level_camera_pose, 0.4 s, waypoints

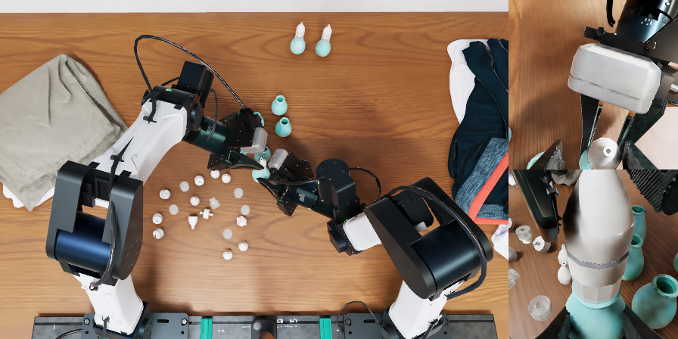R 26 844 284, -80 37 48, 52 2 85, 27. L 15 772 295, 80 57 -16, -18 -2 -98, 38. Camera 908, 1 94 33, 100 -1 0
R506711321420537548552502585027 L504693324580557484482498402038

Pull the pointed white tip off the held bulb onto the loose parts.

R506710321420536548552502585016 L505692322580558484482499402038
